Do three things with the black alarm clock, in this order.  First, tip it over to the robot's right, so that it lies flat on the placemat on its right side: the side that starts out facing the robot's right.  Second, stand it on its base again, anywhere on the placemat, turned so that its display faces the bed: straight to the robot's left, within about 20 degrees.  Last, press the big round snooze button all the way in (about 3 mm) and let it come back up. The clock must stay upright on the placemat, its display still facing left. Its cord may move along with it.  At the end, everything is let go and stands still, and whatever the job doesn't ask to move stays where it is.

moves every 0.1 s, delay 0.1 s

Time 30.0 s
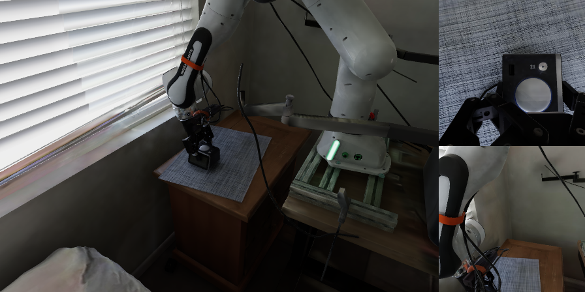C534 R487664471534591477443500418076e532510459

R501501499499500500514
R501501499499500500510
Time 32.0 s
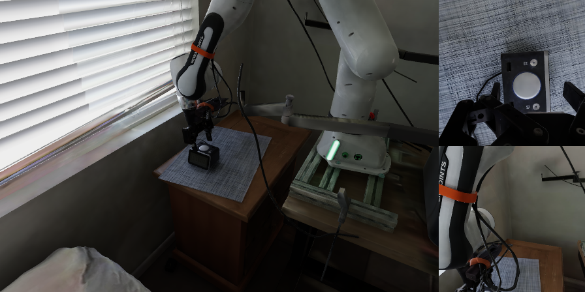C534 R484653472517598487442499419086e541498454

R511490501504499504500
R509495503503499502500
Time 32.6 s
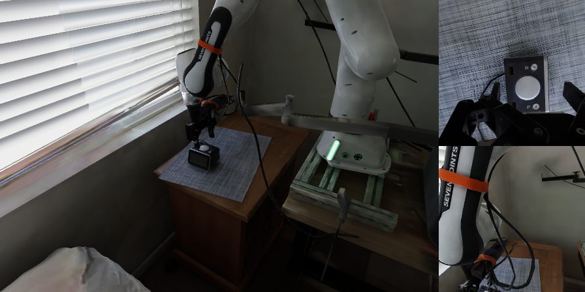C534 R486651472515598489442500419086e544494453

R503497500
R502498500
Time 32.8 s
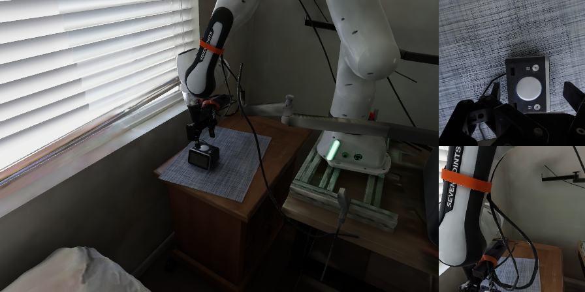C534 R487651472515598490442500418086e544494453

hold
hold
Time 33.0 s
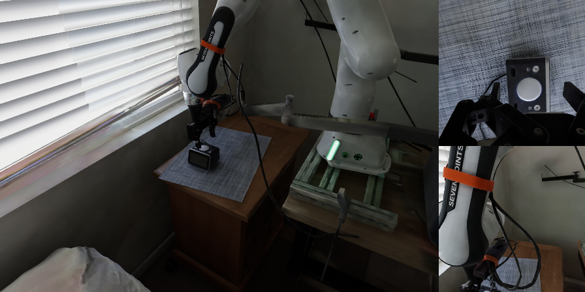C534 R487650472514599491442501418086e545494453

hold
hold
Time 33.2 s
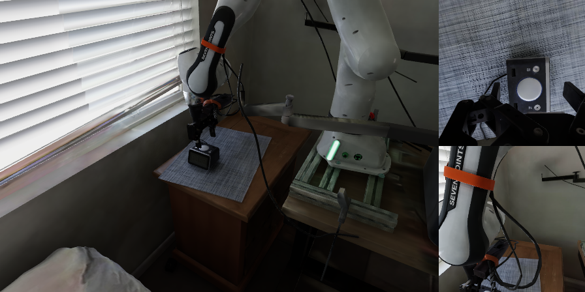C534 R487650472514599491442501418086e545493453

hold
R499501500500500500460
R498501500500500500460
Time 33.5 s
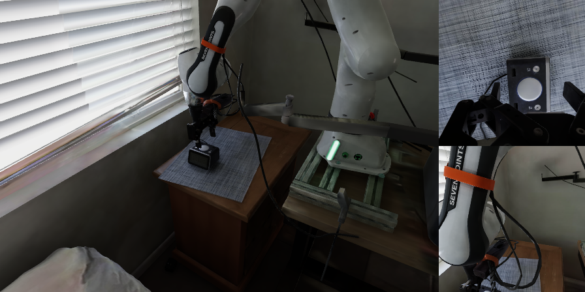C534 R487650472514599491442501418078e545493453

R497502500500500500460
R497503500500500500460
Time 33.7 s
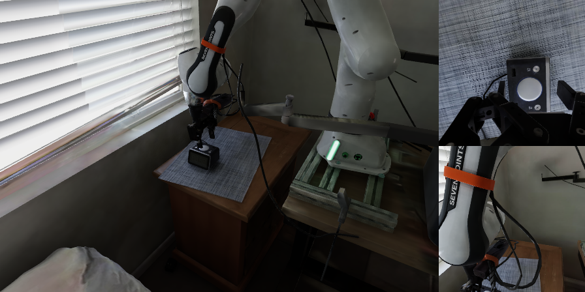C534 R487650472514599491442501418058e545493453

R496505500500500500460
R496507500500500500460
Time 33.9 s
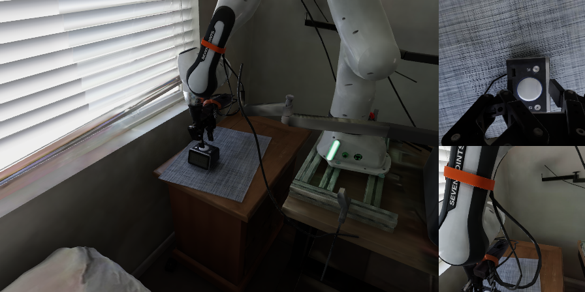C534 R487650472514599491442501418043e545493453

R496510500500500500460
R496512500500500500467
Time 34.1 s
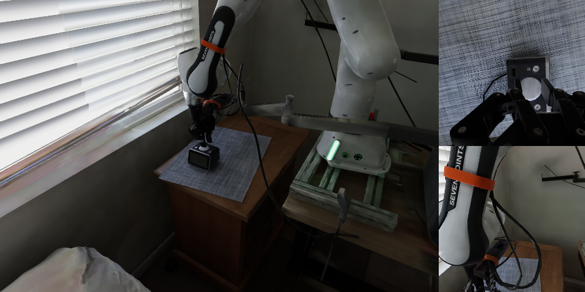C534 R487651472514599491442501418017e545494453

R496514500499500500477
R496515500499500500487
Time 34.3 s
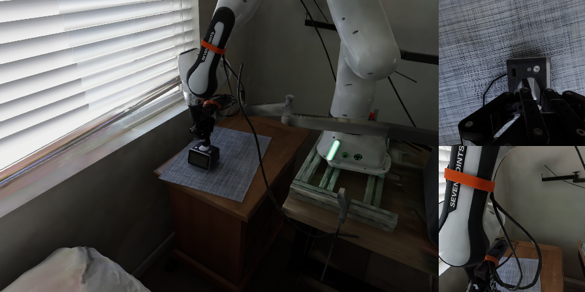C534 R488651472514599491442501418002e544494453

R495514500
R494514499
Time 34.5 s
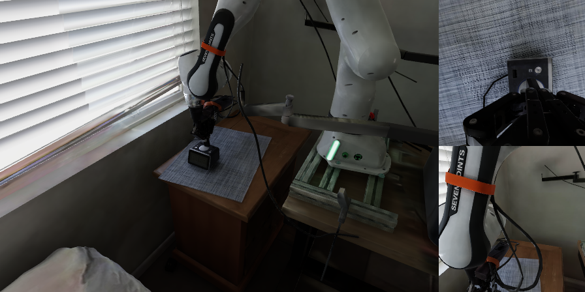C534 R488653472514599491442501418000e544495453

R494513499
R493513499
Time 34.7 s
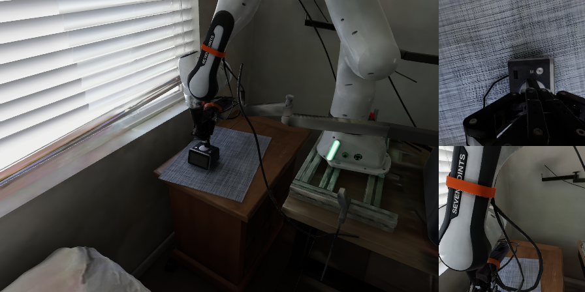C534 R488654472514599491442501418000e543495453

R493511499
R493509498
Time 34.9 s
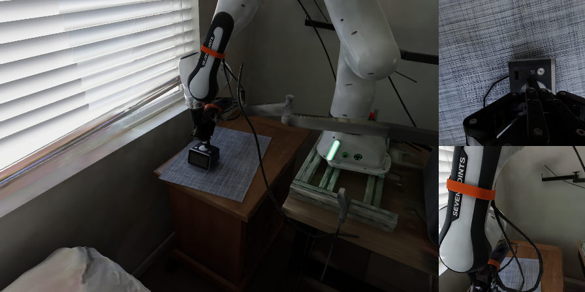C534 R488654472515599492442502418000e542496453

R493508498
R493507498
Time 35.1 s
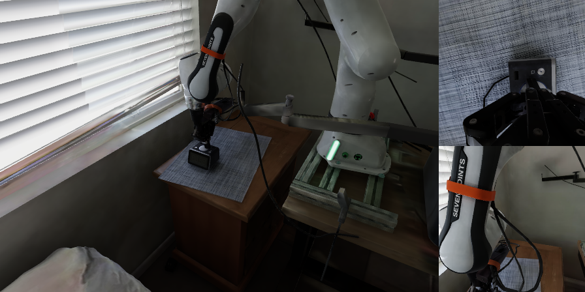C534 R488654472514599492442501418000e542496453

R493507498
R493508498
R494507498
R495507499
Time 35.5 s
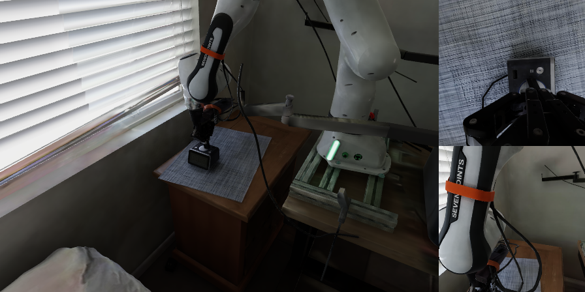C534 R487655472514599491442501418000e542497453

R497505500
R499504500
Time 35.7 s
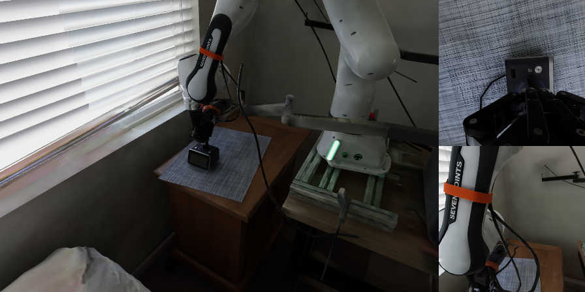C534 R486655472514599491442500418000e542497453

R500504500
R500504500
